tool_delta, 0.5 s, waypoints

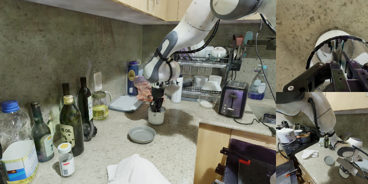R 115 422 878, 0 100 0, -53 0 -85, 13. Camera 471, 1 31 95, 100 -2 0

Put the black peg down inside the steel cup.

R500500501500500500513
